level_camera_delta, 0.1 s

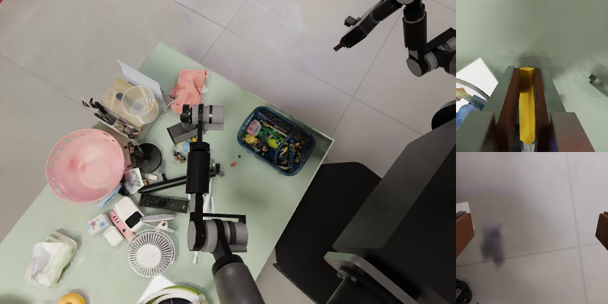R 413 988 688, -22 96 17, 67 2 74, 74. L -133 1129 377, -5 99 10, 90 0 43, 8. Camera 1146, 0 96 27, 100 0 0

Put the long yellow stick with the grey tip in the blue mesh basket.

L497495506500500500492
